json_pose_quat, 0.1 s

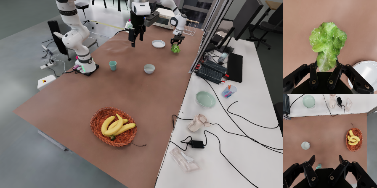R 574 -559 491, 4 -3 -100, -5 -100 3, 89. L 684 317 58, 0 0 -100, -89 -45 0, 64. Camera 866 -1153 875, -22 55 -80, 90 44 5
{"right": {"position": [0.574, -0.559, 0.491], "rotation": [0.017, 0.999, -0.024, 0.019], "gripper": 0.089}, "left": {"position": [0.684, 0.317, 0.058], "rotation": [0.001, -0.851, 0.526, 0.001], "gripper": 0.064}}

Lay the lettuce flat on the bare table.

{"left": {"position": [0.700, 0.309, 0.044], "rotation": [0.000, -0.866, 0.500, 0.001], "gripper": 0.024}}
